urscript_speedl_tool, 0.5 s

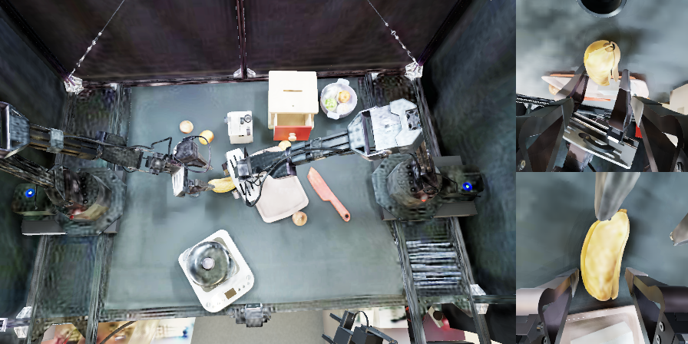R -81 926 324, -34 93 14, -37 -26 89, 51. L -140 874 321, 79 62 1, -14 15 98, 54. Camera 951, 0 93 36, 100 0 0

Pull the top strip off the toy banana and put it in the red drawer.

speedl(in_tool([0.004, 0.001, -0.002, 0.00, 0.01, 0.00]), a=5) # right
rq_move(154) # right
speedl(in_tool([0.008, -0.022, 0.011, -0.29, -0.09, 0.30]), a=5) # left
rq_move(140) # left
